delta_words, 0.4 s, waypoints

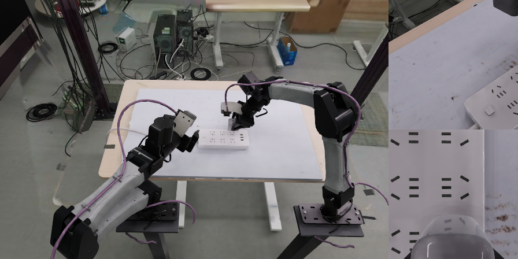R 165 808 711, -43 90 5, 4 -3 100, 29. L -26 689 603, 43 32 84, 82 25 -51, 85. Camera 914, 0 76 65, 100 0 0

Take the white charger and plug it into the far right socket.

R down 14 near 2 tipnear 2 tipright 1 close 29 L open 1
